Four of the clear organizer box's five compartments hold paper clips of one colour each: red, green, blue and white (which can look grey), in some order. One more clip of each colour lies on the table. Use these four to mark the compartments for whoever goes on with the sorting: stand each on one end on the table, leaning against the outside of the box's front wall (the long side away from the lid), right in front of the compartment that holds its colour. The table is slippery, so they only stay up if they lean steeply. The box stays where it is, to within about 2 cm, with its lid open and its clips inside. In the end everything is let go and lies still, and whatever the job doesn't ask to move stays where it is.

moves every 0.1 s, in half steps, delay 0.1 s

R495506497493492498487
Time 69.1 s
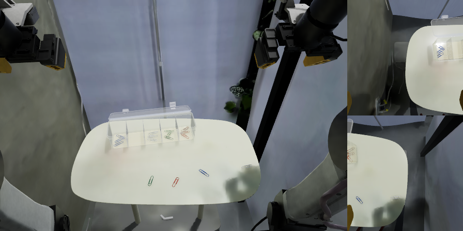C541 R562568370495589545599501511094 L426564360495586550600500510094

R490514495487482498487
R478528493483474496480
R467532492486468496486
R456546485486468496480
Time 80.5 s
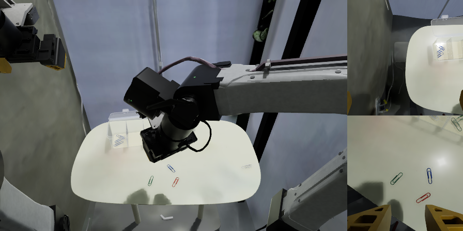C541 R492608342474588540584501554028 L426564360495586550600500510094

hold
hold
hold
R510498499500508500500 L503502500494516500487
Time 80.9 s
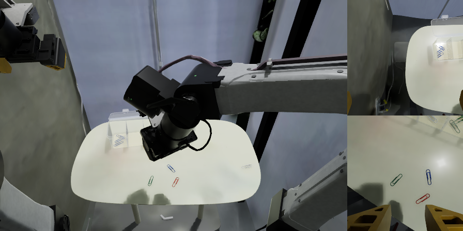C541 R492608342474588540585500553028 L426564360495586550600500510094

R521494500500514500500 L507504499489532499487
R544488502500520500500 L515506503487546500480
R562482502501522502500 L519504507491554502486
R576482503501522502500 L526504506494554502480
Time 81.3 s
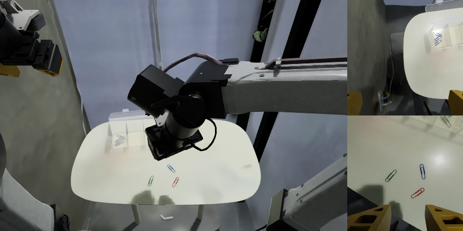C541 R497605341477588542588500548028 L428568359504591540600499493068

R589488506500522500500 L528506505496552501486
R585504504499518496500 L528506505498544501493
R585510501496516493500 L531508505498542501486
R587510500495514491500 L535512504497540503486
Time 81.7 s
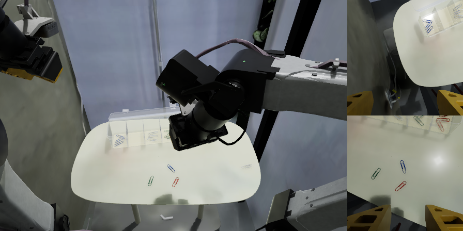C541 R510599342479586546593503538028 L430570359510593535596500472048

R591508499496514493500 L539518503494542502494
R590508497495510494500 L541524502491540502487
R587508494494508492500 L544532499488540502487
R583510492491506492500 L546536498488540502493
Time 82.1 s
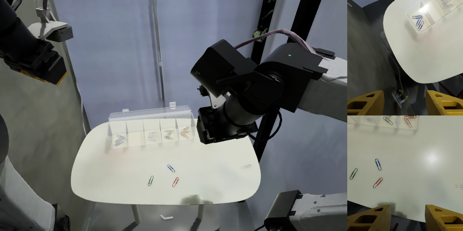C541 R526595343485586550596502526028 L436573359514595529589501454029

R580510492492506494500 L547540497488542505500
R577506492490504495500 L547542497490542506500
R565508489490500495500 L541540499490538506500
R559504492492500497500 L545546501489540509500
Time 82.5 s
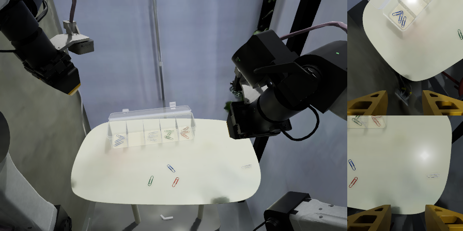C541 R541593343492586551599500515028 L443579358517597519578499437029

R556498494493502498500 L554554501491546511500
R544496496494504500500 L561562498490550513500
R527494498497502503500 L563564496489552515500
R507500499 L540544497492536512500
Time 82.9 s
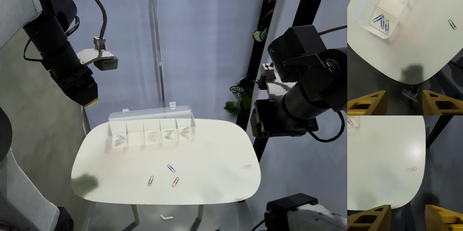C541 R552592342499587550600498506028 L453588358515598510559499419029

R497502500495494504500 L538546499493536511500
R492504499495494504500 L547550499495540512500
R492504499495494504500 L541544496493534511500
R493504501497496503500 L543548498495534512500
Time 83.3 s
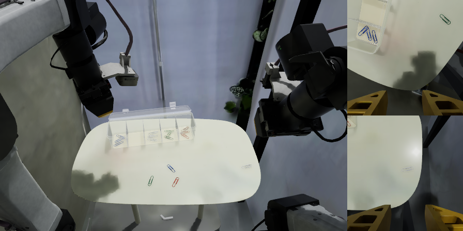C541 R552592342498587550600498506028 L461595358512599504542499409029

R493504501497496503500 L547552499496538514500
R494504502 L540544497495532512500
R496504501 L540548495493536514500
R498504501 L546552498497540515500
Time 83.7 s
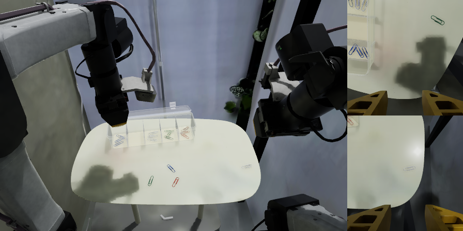C541 R551592342497587549600499508028 L468601358506600501527499404029

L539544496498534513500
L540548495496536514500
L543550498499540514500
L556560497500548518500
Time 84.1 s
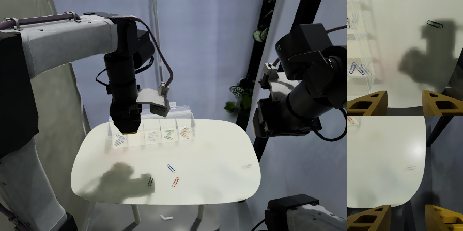C541 R551592342496587549600500508028 L476608358500600500507500400029

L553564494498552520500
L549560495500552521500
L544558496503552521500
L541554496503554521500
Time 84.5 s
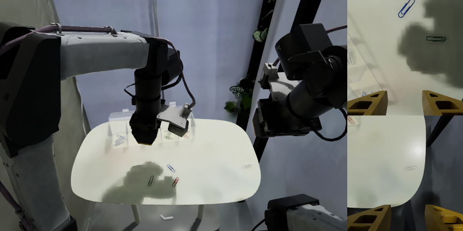C541 R551592342496587549600500508028 L486618357492600502480500402029

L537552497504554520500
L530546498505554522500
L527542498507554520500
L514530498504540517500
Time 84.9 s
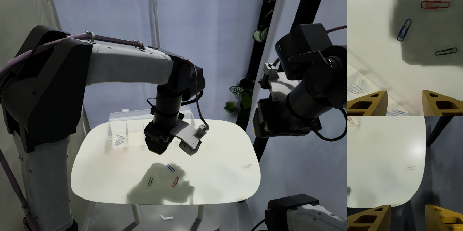C541 R551592342496587549600500508028 L493625357485598509454501411029

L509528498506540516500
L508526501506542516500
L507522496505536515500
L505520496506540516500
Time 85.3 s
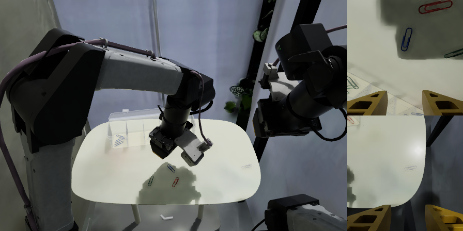C541 R551592342496587549600500508028 L495628357482597515438501421029

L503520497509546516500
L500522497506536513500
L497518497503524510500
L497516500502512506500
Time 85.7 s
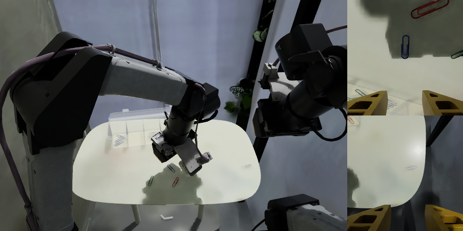C541 R551592342496587549600500508028 L496631357480596522426500433029

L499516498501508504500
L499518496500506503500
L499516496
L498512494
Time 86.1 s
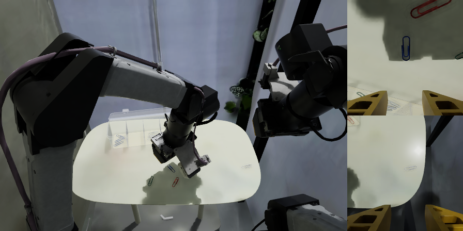C541 R551592342496587549600500508028 L496632357481595523425500434029

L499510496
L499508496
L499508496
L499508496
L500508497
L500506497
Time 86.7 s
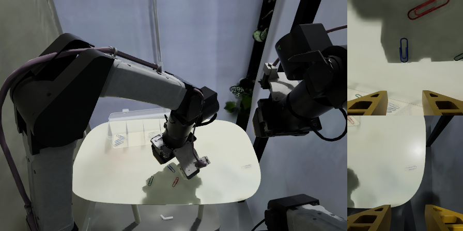C541 R551592342496587549600500508028 L495633357480595523424500435029

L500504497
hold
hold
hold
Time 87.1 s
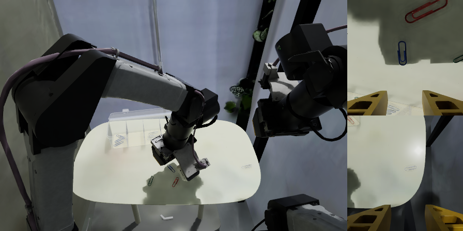C541 R551592342496587549600500508028 L495634357480595523424499436029

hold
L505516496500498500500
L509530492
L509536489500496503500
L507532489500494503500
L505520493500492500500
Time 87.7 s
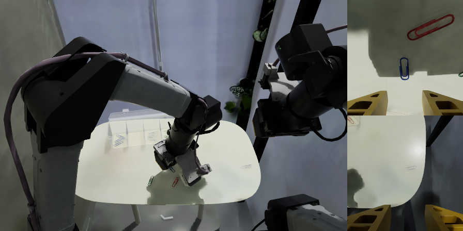C541 R551592342496587549600500508028 L497639356479595523423498436029

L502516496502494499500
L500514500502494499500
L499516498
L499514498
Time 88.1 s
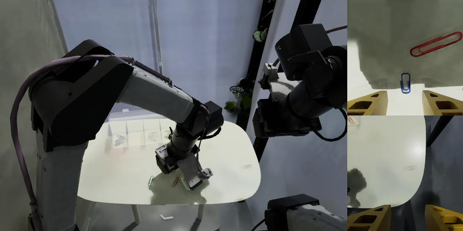C541 R551592342496587549600500508028 L497642355479595523424498436029

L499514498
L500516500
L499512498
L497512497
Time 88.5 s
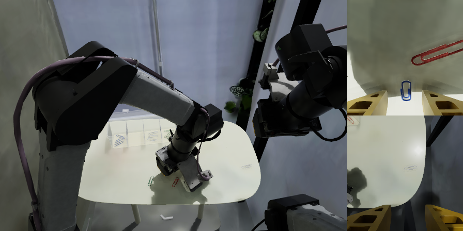C541 R551592342496587549600500508028 L498643356479595524424499436029

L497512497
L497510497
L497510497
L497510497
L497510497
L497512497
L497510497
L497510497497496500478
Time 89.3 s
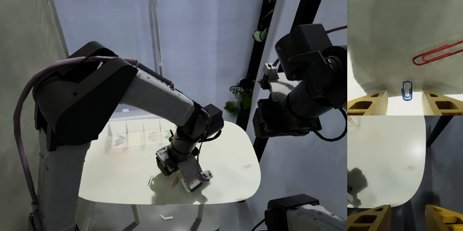C541 R551592342496587549600500508028 L498643356479595524424499436029

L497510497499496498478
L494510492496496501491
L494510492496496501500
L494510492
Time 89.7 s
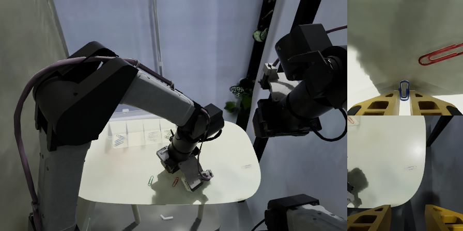C541 R551592342496587549600500508028 L498643356479595525424500435007

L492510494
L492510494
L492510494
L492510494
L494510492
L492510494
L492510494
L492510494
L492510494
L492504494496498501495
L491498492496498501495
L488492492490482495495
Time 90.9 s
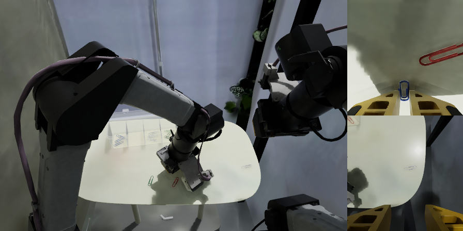C541 R551592342496587549600500508028 L498643356479595525424501435007

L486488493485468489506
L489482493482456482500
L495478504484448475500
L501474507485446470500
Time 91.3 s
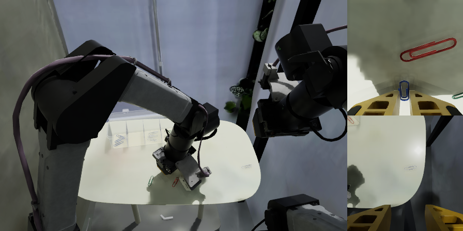C541 R551592342496587549600500508028 L494643354478597513435496424007

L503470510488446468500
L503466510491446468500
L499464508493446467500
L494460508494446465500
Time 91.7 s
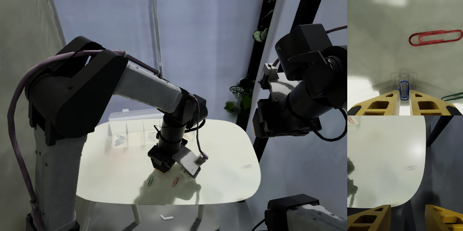C541 R551592342496587549600500508028 L492642354486599502457495410007

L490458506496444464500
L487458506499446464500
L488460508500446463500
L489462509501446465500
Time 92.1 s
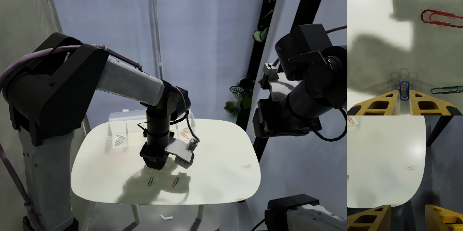C541 R551592342496587549600500508028 L487640354498600496482496402007

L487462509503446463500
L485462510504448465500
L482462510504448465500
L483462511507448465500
